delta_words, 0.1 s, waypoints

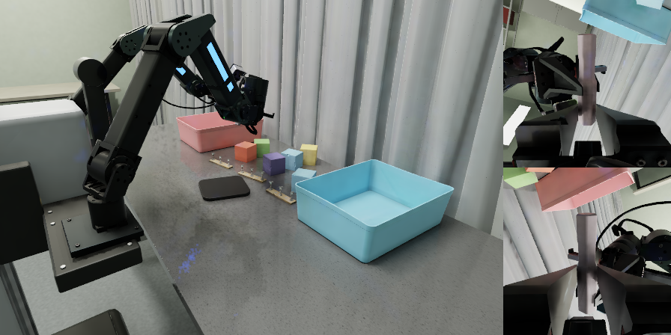R -31 227 1031, -18 15 97, -94 -31 -13, 20. L -28 200 1046, 62 3 -78, 73 34 59, 22. Camera 470, 0 39 92, 100 1 0

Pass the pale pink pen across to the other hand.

R right 1 down 1 away 2 tipaway 0 close 20 L up 1 tipaway 0 open 25
